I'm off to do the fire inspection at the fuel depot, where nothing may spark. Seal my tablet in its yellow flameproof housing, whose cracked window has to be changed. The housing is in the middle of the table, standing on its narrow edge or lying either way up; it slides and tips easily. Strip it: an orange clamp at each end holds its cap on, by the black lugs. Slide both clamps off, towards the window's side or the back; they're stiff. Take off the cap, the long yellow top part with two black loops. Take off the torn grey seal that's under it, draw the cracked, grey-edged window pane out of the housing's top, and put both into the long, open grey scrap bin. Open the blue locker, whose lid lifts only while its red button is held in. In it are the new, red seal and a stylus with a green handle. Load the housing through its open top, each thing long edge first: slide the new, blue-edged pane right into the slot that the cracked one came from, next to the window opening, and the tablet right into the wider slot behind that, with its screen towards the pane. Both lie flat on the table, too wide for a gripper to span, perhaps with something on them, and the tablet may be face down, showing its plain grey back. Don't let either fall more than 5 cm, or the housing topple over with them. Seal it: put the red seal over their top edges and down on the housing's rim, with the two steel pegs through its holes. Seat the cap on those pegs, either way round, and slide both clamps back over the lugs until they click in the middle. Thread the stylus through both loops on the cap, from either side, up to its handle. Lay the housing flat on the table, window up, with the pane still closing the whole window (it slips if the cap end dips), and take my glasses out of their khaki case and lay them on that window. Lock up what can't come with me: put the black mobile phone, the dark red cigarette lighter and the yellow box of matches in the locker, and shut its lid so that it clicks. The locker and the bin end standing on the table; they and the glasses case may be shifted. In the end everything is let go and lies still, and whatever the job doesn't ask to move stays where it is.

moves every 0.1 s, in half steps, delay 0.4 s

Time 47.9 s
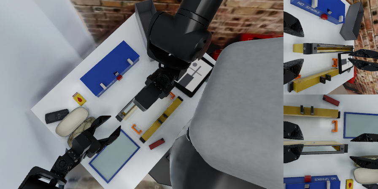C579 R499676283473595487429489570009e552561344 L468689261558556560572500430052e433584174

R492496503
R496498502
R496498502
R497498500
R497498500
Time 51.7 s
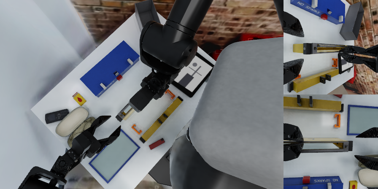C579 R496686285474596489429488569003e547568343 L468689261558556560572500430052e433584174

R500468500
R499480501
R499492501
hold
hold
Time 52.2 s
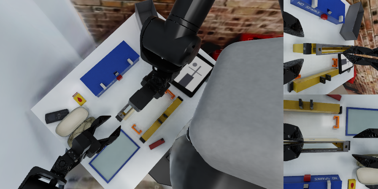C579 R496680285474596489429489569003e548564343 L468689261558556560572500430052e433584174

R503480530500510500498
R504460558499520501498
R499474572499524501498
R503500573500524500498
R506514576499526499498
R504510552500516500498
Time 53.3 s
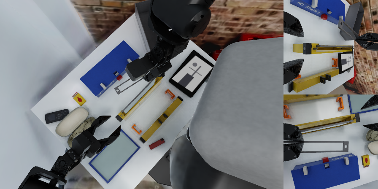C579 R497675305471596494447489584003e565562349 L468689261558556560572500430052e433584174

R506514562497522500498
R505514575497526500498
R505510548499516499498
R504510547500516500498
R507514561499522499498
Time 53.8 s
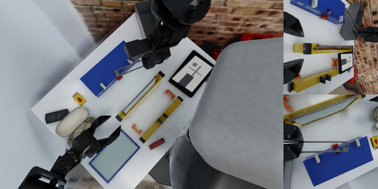C579 R497678319471596498463491593003e572564351 L468689261558556560572500430052e433584174

R508516575499526499498
R505510548499518499498
R505510548499518499498
R506514562497524500498
R507514566499528501498
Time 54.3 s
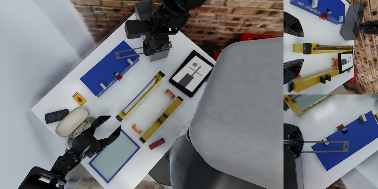C579 R498680335471596503481492598003e578567353 L468689261558556560572500430052e433584174

R510514563499532499498
R510514569499536499498
R505510548501522499498
R508510539500524497498
R509510546499534499498
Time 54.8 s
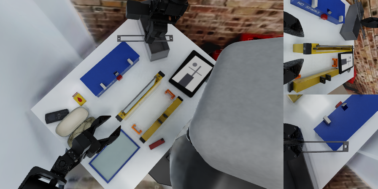C579 R499683349472596507502493600003e581569353 L468689261558556560572500430052e433584174

R511510550501538499498
R513510542500538497498
R513508533500538497498
R513506531501540499498
R514506521501538499498
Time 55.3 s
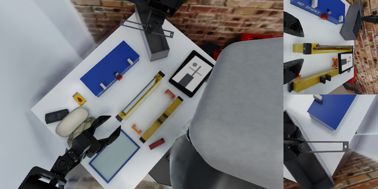C579 R501685362476596514530494595003e581572354 L468689261558556560572500430052e433584174

R512504516500538497498
R510502509500538497498
R509502508501538499498
R511502502501536499498
R514502502500536497498
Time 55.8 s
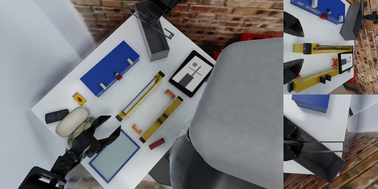C579 R504686370484596522562492578003e582574354 L468689261558556560572500430052e433584174

R511502502500538497498
R510502504501538499498
R510502501500536497498
R510502501500536497498
R503500500501520499498
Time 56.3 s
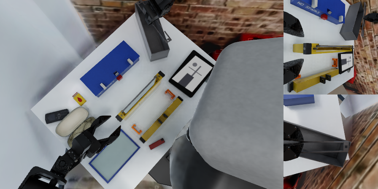C579 R506685373495596527586490551003e582576355 L468689261558556560572500430052e433584174

R501502496
hold
hold
hold
R500530500
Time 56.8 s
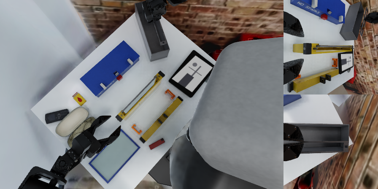C579 R508685374504596528596488526003e580579355 L468689261558556560572500430052e433584174

R500560500
R506572500
R507570501
R504562501
R506552500e491538498
R504542501e496534499
R501528499
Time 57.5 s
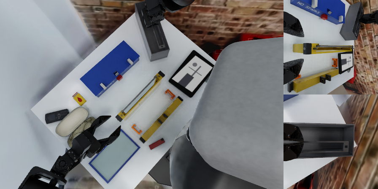C579 R508696374504596528596489526003e576583355 L468689261558556560572500430052e433584174

R500522500
R499520501
R499518501
R500512500
R501510501
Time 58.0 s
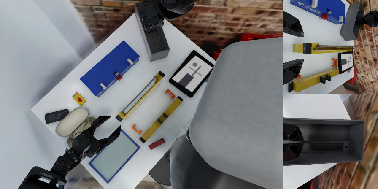C579 R508707374504596528596488526003e574590354 L468689261558556560572500430052e433584174

R503512503
R503514503
R501514501
R501514501
R501510501501498499514
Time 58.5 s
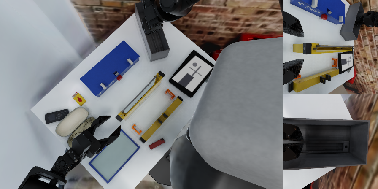C579 R508710373504596528596488526003e572592354 L468689261558556560572500430052e433584174

R503504503501498499509
R501502501500500500506e507506501
Re508506500
hold
hold
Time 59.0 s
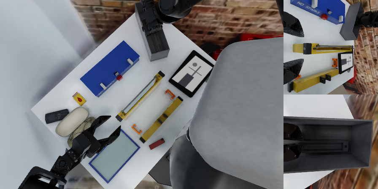C579 R508713374504596528596488527007e571594353 L468689261558556560572500430052e433584174

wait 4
R500452500
R503406500
R490380499502496504500
R490380491500492503500
R487402472499480504513
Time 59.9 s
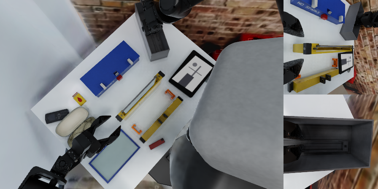C579 R509712373505596528596487527011e573593354 L468689261558556560572500430052e433584174

R483422460499468507513
R488440448500464506510
R485444448499464507500
R486448444497462506500
R485448448499462507500
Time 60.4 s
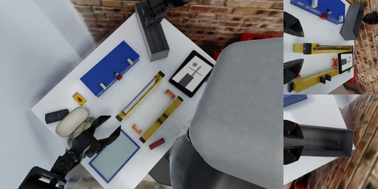C579 R508686369501596528592489537017e583581355 L468689261558556560572500430052e433584174

R485448448499462507500
R485448448500464506500
R485450448500462506500
R486456447499462507500
R485462448499464507500
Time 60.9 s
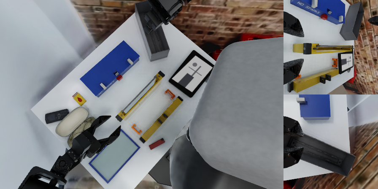C579 R505673355487596524574494567023e589575354 L468689261558556560572500430052e433584174

R486466447499462507500
R486470447500462506500
R488474445500462506500
R486482444499462507500
R488486445497462506500
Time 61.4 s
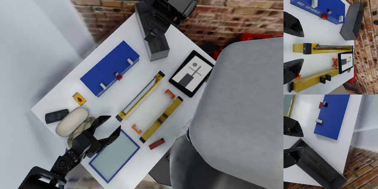C579 R502663341475596516547498588023e592570353 L468689261558556560572500430052e433584174

R488494445499462504500
R488496445500462506500
R490504442499462504500
R490510442499462504500
R490516442499462504500
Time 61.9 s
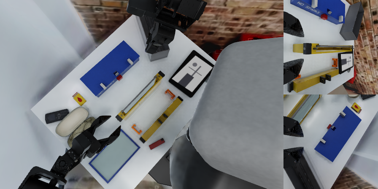C579 R499658327467594504514501599023e590568353 L468689261558556560572500430052e433584174

R492520441499462504500
R492524441499462504500
R493526439497460503500
R494528441497460503500
R493528442497462506500
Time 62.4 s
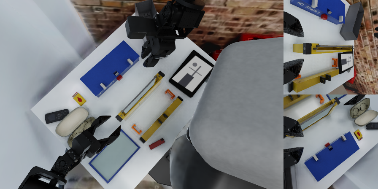C579 R496660313463593491479501598023e584568353 L468689261558556560572500430052e433584174

R493526442496464504500e467504497
R496522448497468503500e466500496
R500518465501478501500
R500520476500486500500
R501524482497488500500
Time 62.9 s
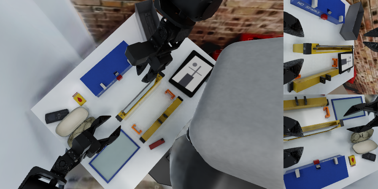C579 R493667299465591476446501584023e577572354 L468689261558556560572500430052e433584174

R502524486497492500500
R502520489500494500500
R501514490
R501512490500496500500
R500512492500496500500
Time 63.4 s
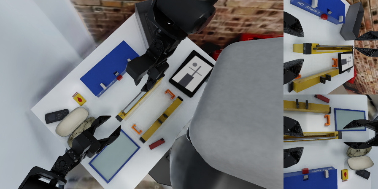C579 R492672292467590470432500574024e571573353 L468689261558556560572500430052e433584174

R502514491499496499500
R501514493497494500500
R501508496
R503504497
hold
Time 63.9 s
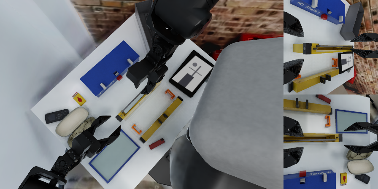C579 R492675290468590469429499571024e569575353 L468689261558556560572500430052e433584174

hold
R500526497 L510514509
R501548496 L519526518
R507542495 L518520513
R506528497 L515518513
R501522499 L515520516
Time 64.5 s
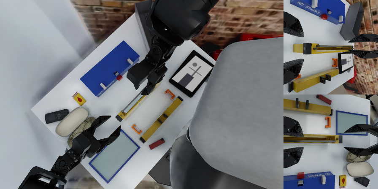C579 R491677289469589468428499569024e569576353 L469689261558556560572500430052e433584175

R501522499 L515520516
R501512499 L508512510
R501504499 L506508508
L505510510
L506510508
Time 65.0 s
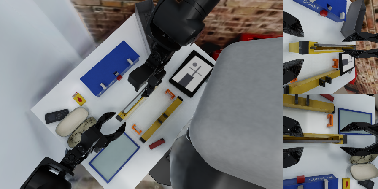C579 R492685289469589468428500569024e567581353 L473695265558556559572500430052e431588182

L505508507
L506508508
L505508510
L503508508
L500506506
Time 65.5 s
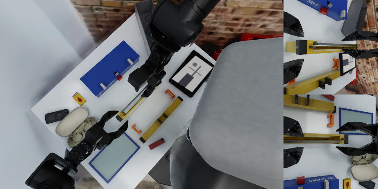C579 R492686289469589468428500569024e567582353 L475697267558556559572500430052e430590185

L499502501500498500484
L497500503500498500484
L499500501500498500488
L500500500500500500495
L500500500
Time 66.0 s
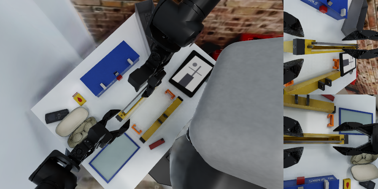C579 R492686289469589468428500569024e567582353 L477699268558556559572500430050e430591187

hold
hold
hold
hold
hold
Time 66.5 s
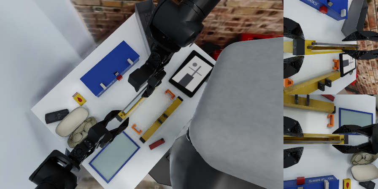C579 R492686289469589468428500569024e567582353 L477699268558556560572500431036e430591187

hold
hold
R500500500500500500476
R500500500500500500476
R500500500500500500485
hold
R500500500500500500495
R500500500500500500495
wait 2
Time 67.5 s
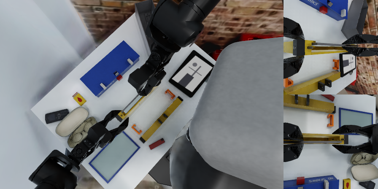C579 R492686289469589468428500569005e567581353 L477699268558556560572500430036e430591187

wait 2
R500472500
R500444500
R492426500
R490424502
R492426503
R492424503
R492424503
R492424503
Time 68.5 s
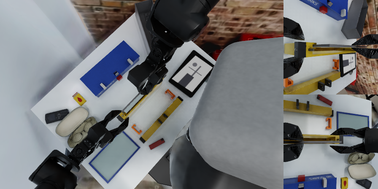C579 R493676288470590467428501569005e569576353 L477699268558556559572500430036e430591187

R492414503
R492402503
R496410513497514503495
R504422525496526502495
R512446535494534500495
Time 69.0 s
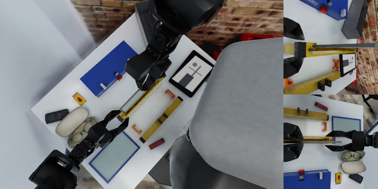C579 R493659289471590467428502569005e573566352 L477699268558556559572500430036e430591187

R512462535493538502495
R519474536493538499495
R521478536491536498495
R519476536493536499495
R520476534493538499495
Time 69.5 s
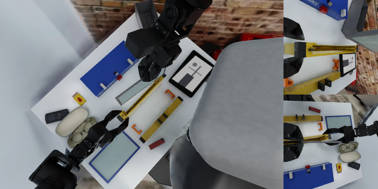C579 R496641293465589470443505582005e583558350 L477699268558556559572500430036e430591187

R520478534490538499495
R519480539490538499495
R519484542492538500495
R518486543492538500495
R518492546492538500495
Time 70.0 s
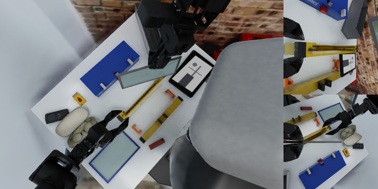C579 R502636302458588477474513596005e597560349 L477699268558556560572500430036e430591187

R515494549492538503495
R515500552492538503495
R514504556490538502495e550536483
R514510559490538502495
R512514565493538505495
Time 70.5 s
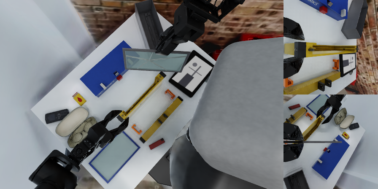C579 R507634313452587487509520598005e612567347 L477699268558556560572500430036e430591187

R512520565492536506495
R512524565492534506495
R508518545494524503495
R505520545494522503495
R505526556496528504495
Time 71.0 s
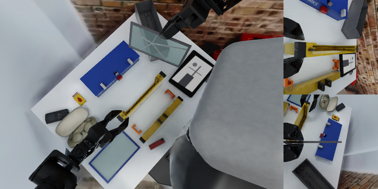C579 R511637329448585498541527587005e624577343 L477699268558556560572500430036e430591187

R507524555496526504495
R507524549494524503495
R504528561495528506495
R507526555496526504495
R508528553494524503495
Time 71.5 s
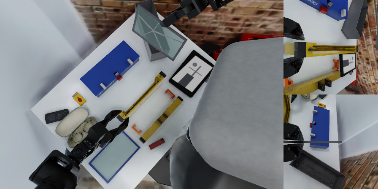C579 R513644343445583508560532573005e630585339 L477699268558556560572500430036e430591187

R507530561496526504495
R507526558496526504495
R507526552494524503495
R505526556496526504495
R507526552496524504495
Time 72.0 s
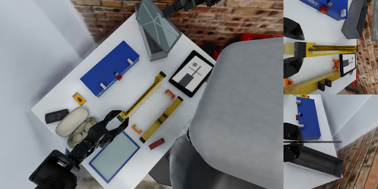C579 R514651358445582517574537556005e633589337 L477699268558556560572500430036e430591187

R503516527497512503495
R503510524499510501495
R501508528499512501495
R501510528497512503495
R500508521499508504495
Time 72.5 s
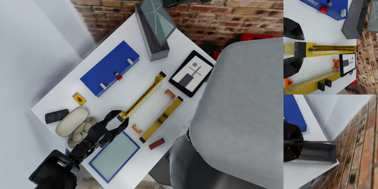C579 R516658371448581526583541538005e633590337 L477699268558556560572500430036e430591187

R501506517500508503495
R501504514500506500495
R499502513500504500495
R499502516499506501495
R499502513500506503495
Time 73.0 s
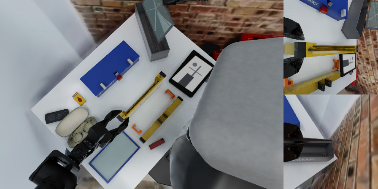C579 R517661377449581530585543530005e632589338 L477699268558556560572500430036e430591187

R499502513500506503495
R499500507
R497498503
R497496503
R497494503
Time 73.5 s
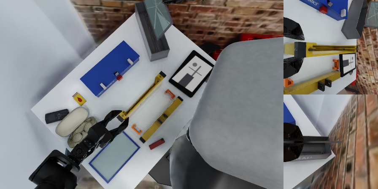C579 R517662380450581532587543525005e631589339 L477699268558556560572500430036e430591187

R497494503
R497494503
R497494503
R497496503
R499496501
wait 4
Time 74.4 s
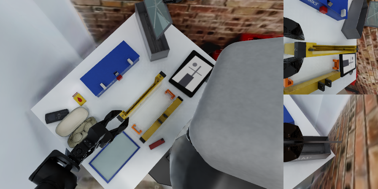C579 R517662380450580532586544524005e631589339 L477699268558556560572500430036e430591187

R499530499
R499560499
R506576497
R507572495
R504564498
R506556497
R507546498
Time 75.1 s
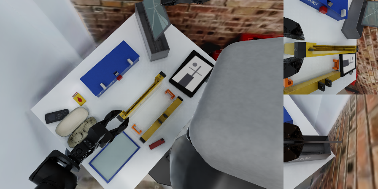C579 R516668381449580533586545524005e629588340 L477699268558556560572500430036e430591187

R507530498
R504526498
R503524500
R504524498
R504516498
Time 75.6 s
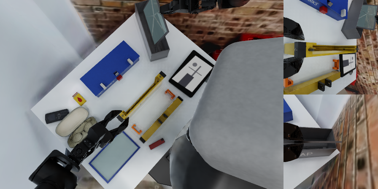C579 R516681380450580532586545524005e624586344 L477699268558556560572500430036e430591187

R503514500
R503516500
R504518498
R504518498
R503516500
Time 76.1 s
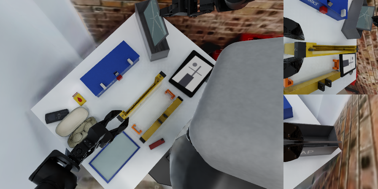C579 R516685380450580532586544524005e621586345 L477699268558556560572500430036e430591187

R504512501500498497515
R504506498500498497515
R503504500500500500513
R503504500500500500505
R504506498
